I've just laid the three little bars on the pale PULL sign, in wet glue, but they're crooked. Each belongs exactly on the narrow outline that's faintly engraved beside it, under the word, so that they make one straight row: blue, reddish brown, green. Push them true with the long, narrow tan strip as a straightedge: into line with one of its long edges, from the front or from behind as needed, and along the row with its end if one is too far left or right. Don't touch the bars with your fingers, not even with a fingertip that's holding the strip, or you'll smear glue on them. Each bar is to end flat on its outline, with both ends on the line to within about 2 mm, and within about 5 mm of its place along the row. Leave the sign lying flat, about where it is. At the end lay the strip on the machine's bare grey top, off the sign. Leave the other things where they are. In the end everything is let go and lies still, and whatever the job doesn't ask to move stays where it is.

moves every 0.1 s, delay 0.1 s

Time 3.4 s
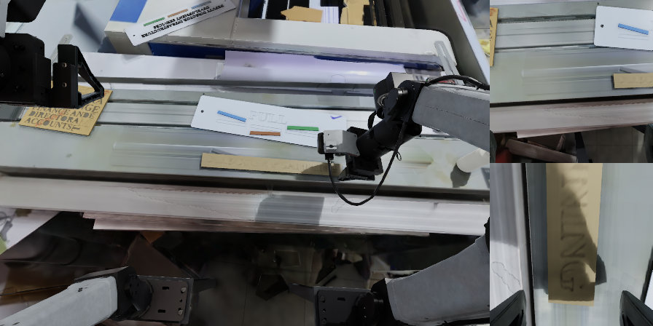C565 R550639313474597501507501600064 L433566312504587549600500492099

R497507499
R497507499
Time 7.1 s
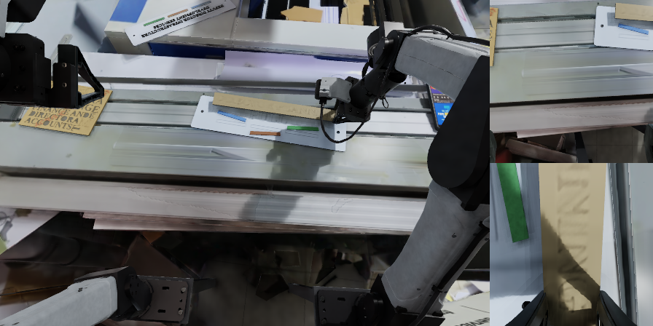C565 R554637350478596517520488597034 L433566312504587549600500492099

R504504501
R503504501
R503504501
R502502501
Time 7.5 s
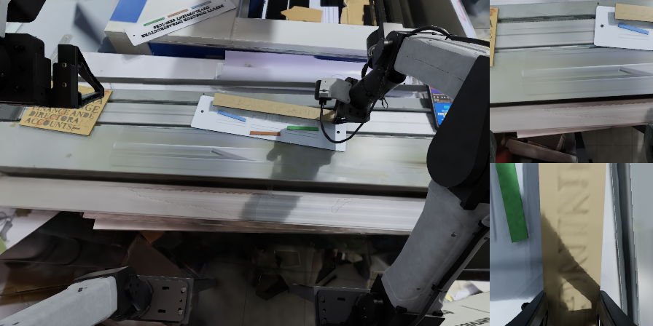C565 R554638350478596516520488597034 L433566312504587549600500492099

hold
hold
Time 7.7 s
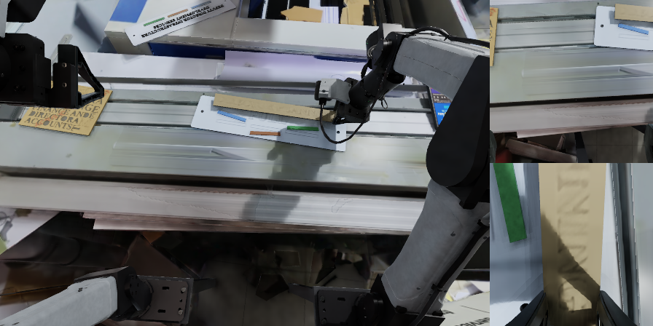C565 R554638350478596516520488597034 L433566312504587549600500492099

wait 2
R502501499
R503503499
R503505498
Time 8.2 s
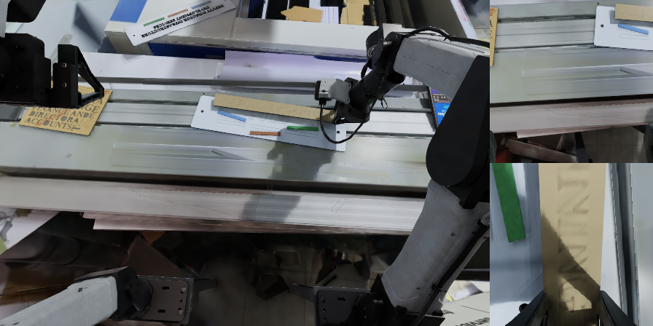C565 R554638351478596517520488597034 L433566312504587549600500492099

R503507497
R503507497
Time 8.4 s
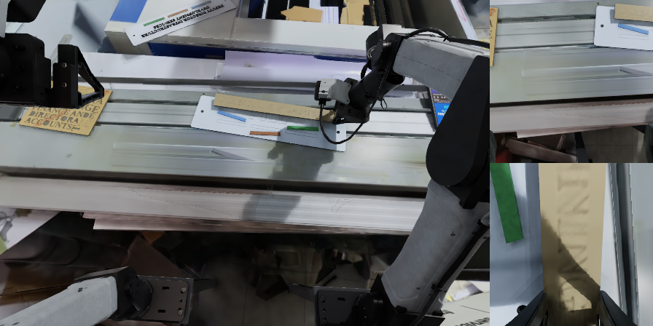C565 R554639351478596517520487597034 L433566312504587549600500492099

R503507497
R503504497
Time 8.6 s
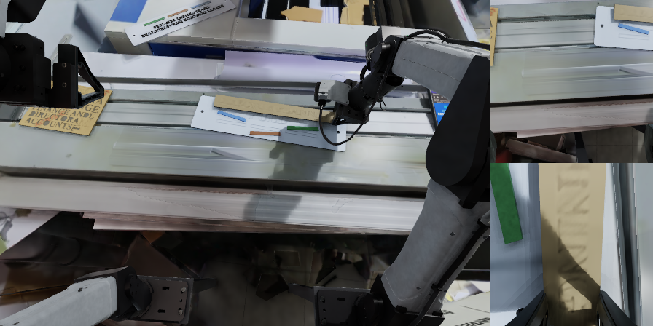C565 R554640351478596517520487597034 L433566312504587549600500492099

R502503497
R502502497
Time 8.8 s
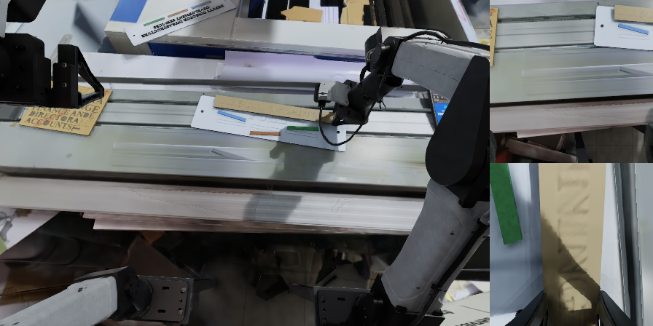C565 R554640351478596517520487597034 L433566312504587549600500492099

R503502497
R503502497
R503502497
R502502498
R502501499
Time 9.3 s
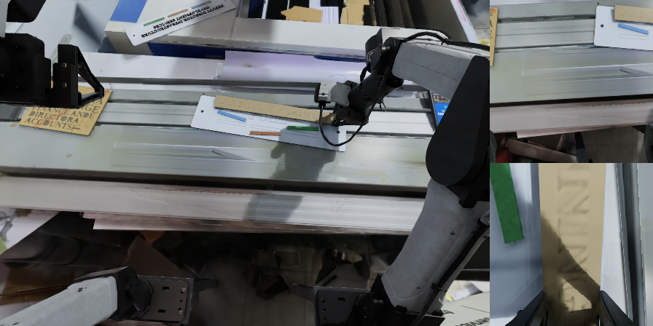C565 R554640350478596517520488597034 L433566312504587549600500492099

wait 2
R501501498
R500501497
R500501497499499500490
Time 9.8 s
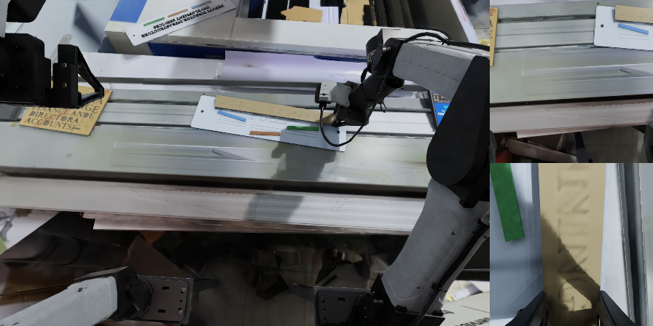C565 R554641350478596517521488597034 L433566311504587549600500492099

R500500497
R500499497
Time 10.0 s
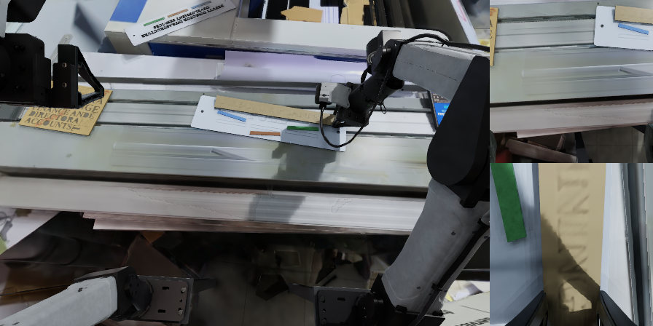C565 R554641349477596516521489597034 L433566311504587549600500492099

R500499496498499500490
R499499495
R500499497
R499499496498499500490
R499499495
R499499495
R499499495498499500490
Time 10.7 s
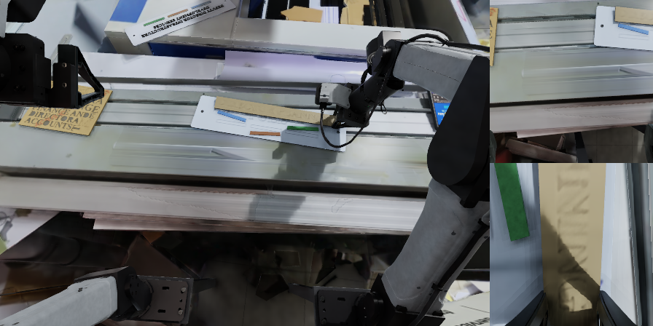C565 R554641349477596515521489597034 L433566311504587549600500492099

R499499494497499500490
R498499494497499500490
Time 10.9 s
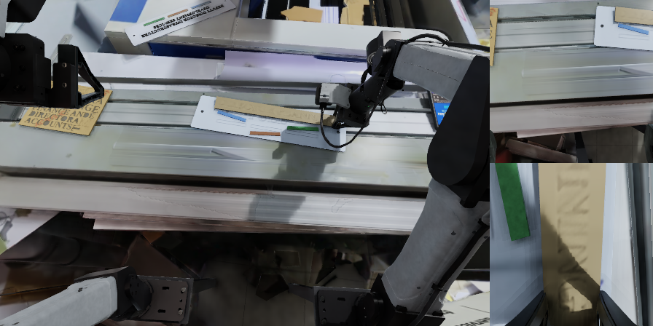C565 R554641349477596515521490597034 L433566311504587549600500492099

R498499495
R498499495
